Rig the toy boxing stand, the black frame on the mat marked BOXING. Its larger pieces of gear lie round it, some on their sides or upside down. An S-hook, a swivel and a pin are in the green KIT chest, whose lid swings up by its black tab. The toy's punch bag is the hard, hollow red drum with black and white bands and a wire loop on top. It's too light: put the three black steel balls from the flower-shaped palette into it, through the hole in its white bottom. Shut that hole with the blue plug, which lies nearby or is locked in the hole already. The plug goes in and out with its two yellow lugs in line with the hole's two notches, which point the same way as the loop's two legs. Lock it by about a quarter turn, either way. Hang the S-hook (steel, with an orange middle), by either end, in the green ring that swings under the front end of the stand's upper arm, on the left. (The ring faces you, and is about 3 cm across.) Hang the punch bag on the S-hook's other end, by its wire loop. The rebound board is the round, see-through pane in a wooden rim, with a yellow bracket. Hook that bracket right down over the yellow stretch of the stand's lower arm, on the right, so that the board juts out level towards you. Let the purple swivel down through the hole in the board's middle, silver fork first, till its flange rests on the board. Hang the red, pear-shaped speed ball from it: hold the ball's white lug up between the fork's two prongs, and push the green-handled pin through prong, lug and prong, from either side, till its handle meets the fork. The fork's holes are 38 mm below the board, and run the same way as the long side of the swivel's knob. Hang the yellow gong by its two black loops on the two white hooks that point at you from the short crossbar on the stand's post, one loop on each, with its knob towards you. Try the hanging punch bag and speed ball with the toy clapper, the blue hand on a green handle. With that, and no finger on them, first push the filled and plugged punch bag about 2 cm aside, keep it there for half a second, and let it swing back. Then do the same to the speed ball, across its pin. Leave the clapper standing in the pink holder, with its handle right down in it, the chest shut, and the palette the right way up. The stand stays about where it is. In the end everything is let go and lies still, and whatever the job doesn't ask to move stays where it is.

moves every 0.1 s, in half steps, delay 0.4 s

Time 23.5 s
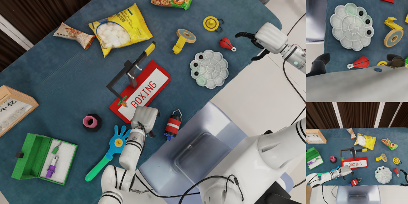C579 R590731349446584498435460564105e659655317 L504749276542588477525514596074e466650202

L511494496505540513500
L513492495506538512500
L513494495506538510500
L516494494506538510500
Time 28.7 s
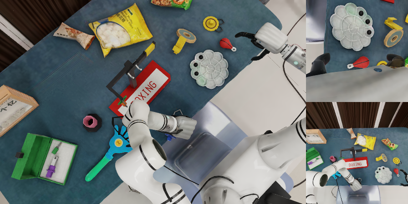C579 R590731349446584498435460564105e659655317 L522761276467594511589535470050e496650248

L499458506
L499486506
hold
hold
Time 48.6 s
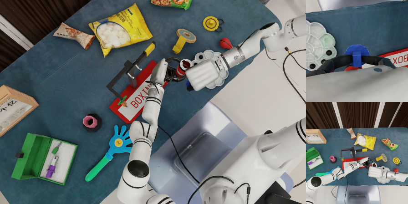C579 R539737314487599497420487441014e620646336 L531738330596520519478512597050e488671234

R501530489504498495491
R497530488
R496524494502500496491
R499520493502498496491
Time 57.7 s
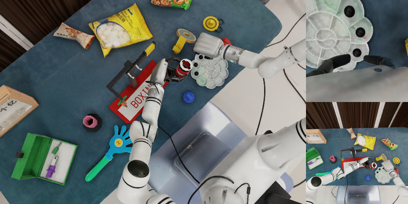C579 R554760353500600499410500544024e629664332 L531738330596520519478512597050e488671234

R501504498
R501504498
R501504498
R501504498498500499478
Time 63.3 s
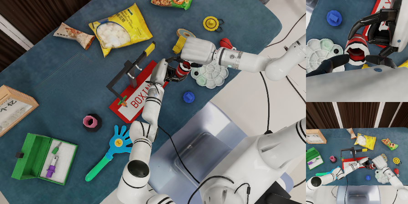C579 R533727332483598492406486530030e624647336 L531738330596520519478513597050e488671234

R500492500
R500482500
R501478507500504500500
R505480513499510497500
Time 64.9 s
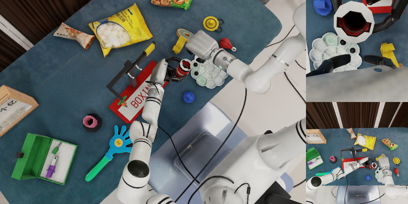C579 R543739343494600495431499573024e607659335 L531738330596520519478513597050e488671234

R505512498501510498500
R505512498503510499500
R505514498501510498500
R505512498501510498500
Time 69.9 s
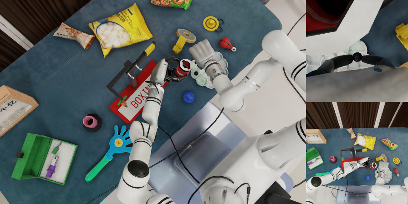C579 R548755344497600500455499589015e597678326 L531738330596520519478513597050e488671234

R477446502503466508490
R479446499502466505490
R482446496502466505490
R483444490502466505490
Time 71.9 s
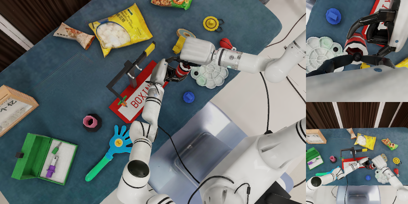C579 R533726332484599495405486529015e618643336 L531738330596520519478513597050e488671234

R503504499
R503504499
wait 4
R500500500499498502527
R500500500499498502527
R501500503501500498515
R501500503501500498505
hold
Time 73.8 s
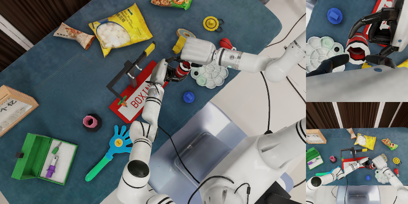C579 R533727332484599494405487529031e619643336 L531739330596520519478513597050e488671234

R526556535488508497495
R529558514487506496500
R534562499485504495500
R535560492487502496500
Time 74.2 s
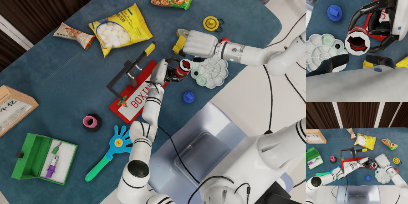C579 R535726337483598490407487533030e622640335 L531739330596520519478513597050e488671234

R521538497493500497500
R515528492493500497500
R515528487494500499500
R518528486494500499500
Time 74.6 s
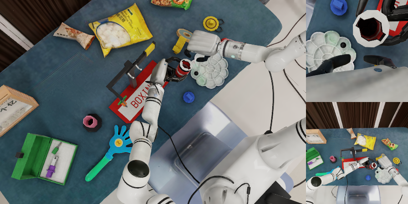C579 R542739341485597480408494539024e626646335 L531739330596520519478513597050e488671234

R514524489495500497500
R510518494496500498500
R509516491496500498500
R508514493496500498500
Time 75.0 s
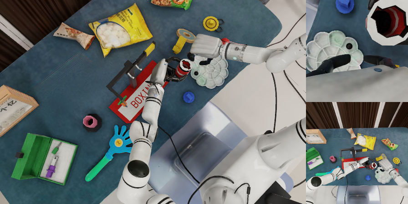C579 R546745339487596476408497540024e628650335 L531739330596520519478513597050e488671234

R507514495
R507514495496502498500
R508514493
R504508495
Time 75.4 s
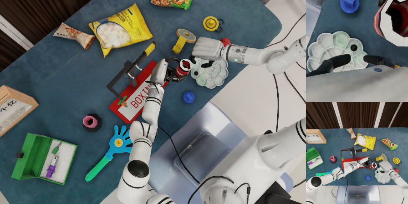C579 R548748338488596473408500540024e629652334 L531739330596520519478513597050e488671234

R502504496
hold
hold
hold
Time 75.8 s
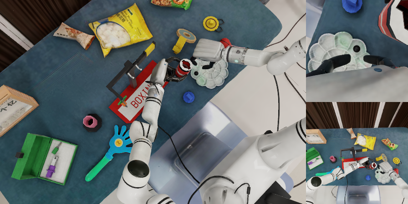C579 R550751337488595471409501541024e630653334 L531739330596520519478513597050e488671234

R499508497
R499514497
R498530495
R495542491
R494542488
R494536490
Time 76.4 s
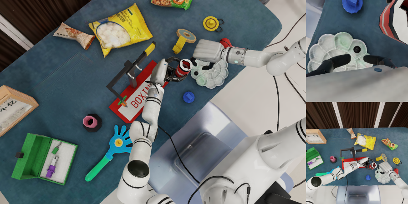C579 R549752337488595471409501541023e630655334 L531739330596520519478513597050e488671234

R495530491
R498528490
R498518495
R500510496
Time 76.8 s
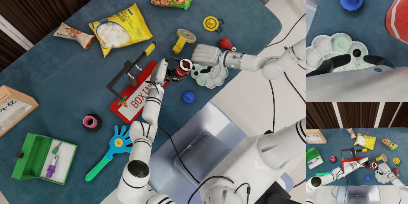C579 R549759335488595471409501541023e628661333 L531739330596520519478513597050e488671234

R499504497
R501504498
R501504498
R501504498
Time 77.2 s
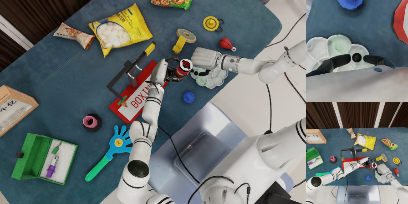C579 R548764334488595471409501541023e627666332 L531739330596520519478513597050e488671234

R501504498498498499479
R502502496498498499479
R501502498500500500489
R501502498498500499489
R501502498498500499489
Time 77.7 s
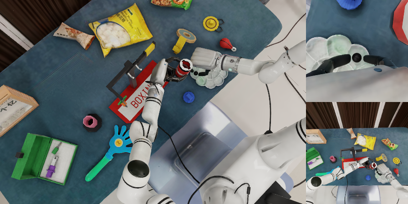C579 R548764334488595472409501541023e627666332 L531739330596520519478513597050e488671234

R503490499
R503478499
R498460504
R496450505
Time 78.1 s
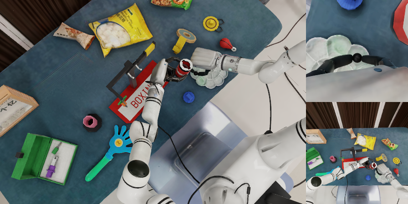C579 R548764334488595471409501541016e627666332 L531739330596520519478513597050e488671234

R494464508
R495486506
R496494505
R495494502
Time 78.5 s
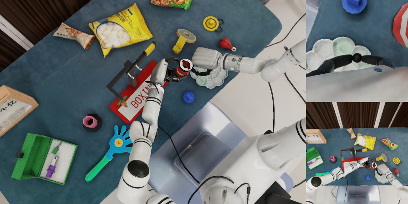C579 R549760333489595470409503540016e628662333 L531739330596520519478513597050e488671234

R495494502
R494494504
R496496505
R498498504
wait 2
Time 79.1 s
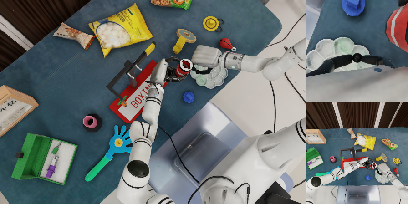C579 R549757333489595470409502541016e628659333 L531739330596520519478513597050e488671234

hold
R500490504
R497480510504502502490
R494454517507502503490
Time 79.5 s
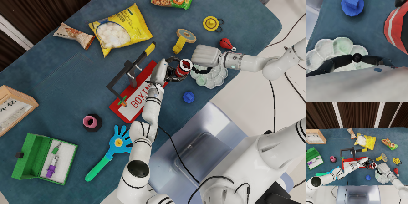C579 R548757334489595470409502540016e628659334 L531739330596520519478513597050e488671234

R491434522507502503490
R482418520511500505490
R477414507513498506490
R471416491513496506490
R468418484511494505490
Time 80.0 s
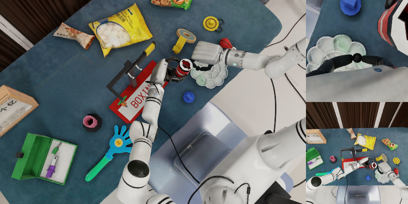C579 R548750337487596474409499541016e628654334 L531739330596520519478513597050e488671234

R453430473508494506490
R443440470510494507490
R459472474505494504490
R477500484
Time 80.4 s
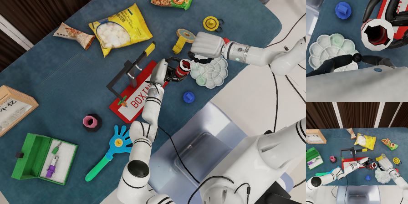C579 R544734338484597482409492540016e628644335 L531739330596520519478513597050e488671234

R492512494
R496512494
R501516498
R502518496
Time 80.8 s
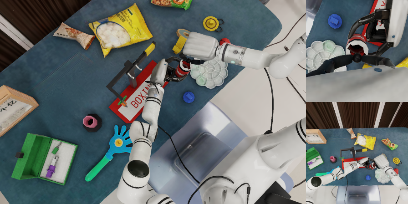C579 R534723333480597487407486535016e621639335 L531739330596520519478513597050e488671234

R504518497
R502514496
R503508499
R504506497
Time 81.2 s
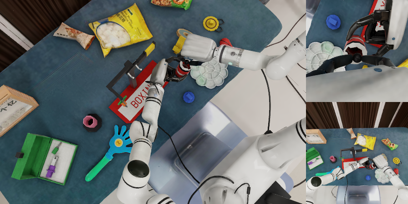C579 R533725332480597487407486535016e620641336 L531739330596520519478513597050e488671234

R504506497
R502504496
R501504498
hold
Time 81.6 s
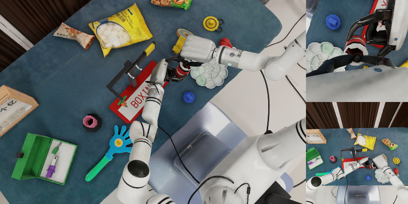C579 R533726332480597487407486534016e620643336 L531739330596520519478513597050e488671234

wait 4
R500500500500500500526
R500500500500500500526
R500500500500500500515
R500500500500500500505
hold
hold
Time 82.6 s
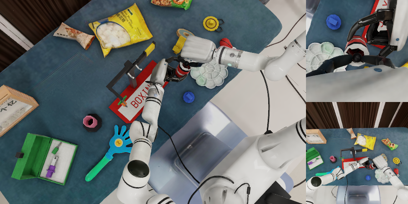C579 R533727332481597487407486535023e620643336 L531739330596520519478513597050e488671234

hold
R500492500
R500482500
R503474495502494501500
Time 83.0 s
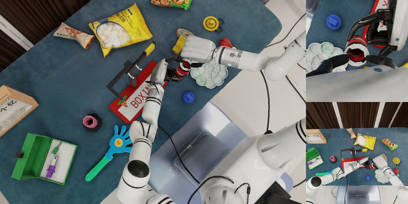C579 R533727332481597487407486535031e620643336 L531739330596520519478513597050e488671234

R503470488504488502500
R508484479506476501500
R512500470510468498500
R519512469512466497500
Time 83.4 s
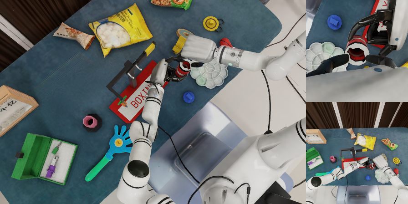C579 R533725332481597486407487534031e620641336 L531739330596520519478513597050e488671234

R519514469510466498500
R521520475511466496500
R520522476513466495500
R520528476513464495500
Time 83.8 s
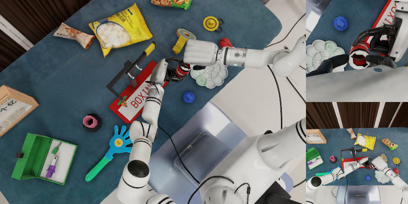C579 R535723326483598488402485516031e624637335 L531739330596520519478513597050e488671234

R520530476512464494500
R520540476512464494500
R514542476511464496500
R509542478511466496500
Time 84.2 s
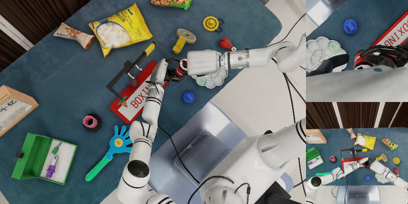C579 R538727320488599491401487490031e627638334 L531739330596520519478513597050e488671234

R505536480510470498500
R504530482508476497500
R503516490504488500500
R499512493503492499500
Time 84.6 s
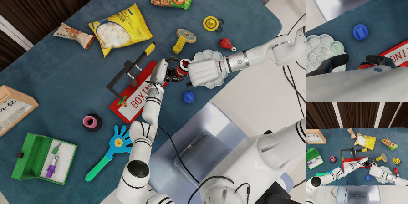C579 R542735316494600495406493466031e624640335 L531739330596520519478513597050e488671234

R501516494503490499500
R502516492503488499500
R502514492503490499500
R499512493503490499500
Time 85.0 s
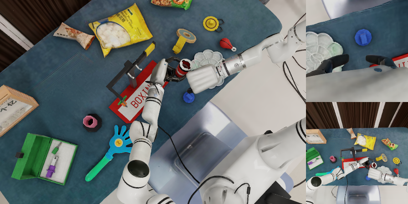C579 R543741313496600499412496453031e619642336 L531739330596520519478513597050e488671234

R501512494503492499500
R501512494503492499500
R501510494500492500500
R499502497
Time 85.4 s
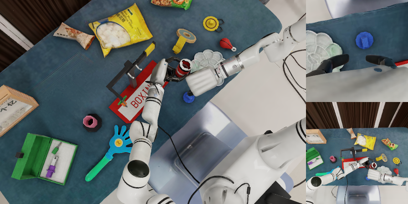C579 R543744312497600501415498447031e616644336 L531739330596520519478513597050e488671234

hold
hold
hold
hold
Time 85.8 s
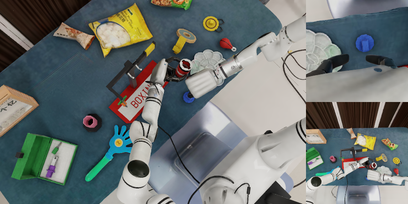C579 R543746311497600502418499443031e614645336 L531739330596520519478513597050e488671234

R497508496
R494514495
R488532488500498500500
R482544482
R485548481498498499500
R486544487
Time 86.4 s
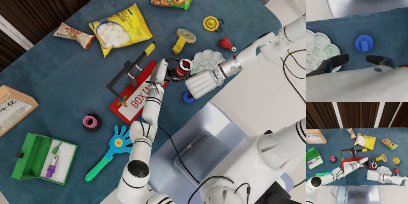C579 R543747311497600502419499442031e613646336 L531739330596520519478513597050e488671234

R495538493
R500534496
R503524499
R502512496
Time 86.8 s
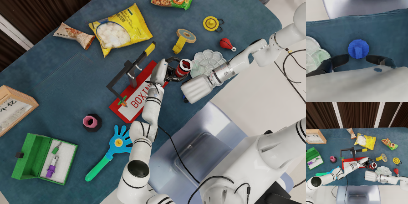C579 R540756308497600502419499441031e610654336 L531739330596520519478513597050e488671234

R501504498
hold
hold
hold
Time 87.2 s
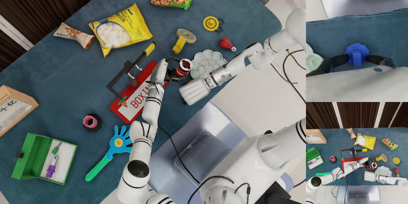C579 R539761307497600502420499440031e608660335 L531739330596520519478513597050e488671234

R501502498500500500465
R501502498500500500465
R500500500500500500491
R500500500500500500491
